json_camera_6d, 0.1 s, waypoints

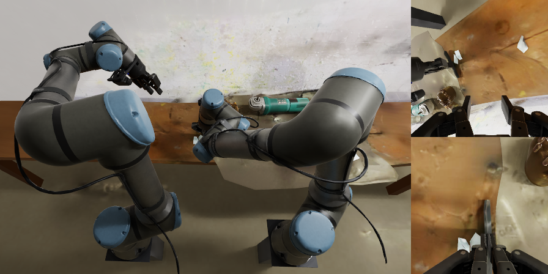R -2 -19 1098, -8 36 93, 100 7 6, 7. L -214 -193 1003, 43 53 73, -81 -12 57, 51. Camera 953, -1 -53 -85
{"right": {"position": [-0.002, -0.019, 1.098], "rotation": [0.040, -0.931, 0.363, 0.996, 0.066, 0.060], "gripper": 0.007}, "left": {"position": [-0.214, -0.193, 1.003], "rotation": [-0.392, 0.839, -0.378, -0.811, -0.121, 0.572], "gripper": 0.051}}

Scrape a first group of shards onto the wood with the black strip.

{"right": {"position": [0.004, -0.018, 1.096], "rotation": [0.042, -0.929, 0.368, 0.997, 0.064, 0.049], "gripper": 0.005}, "left": {"position": [-0.214, -0.193, 1.003], "rotation": [-0.391, 0.838, -0.380, -0.811, -0.119, 0.572], "gripper": 0.050}}
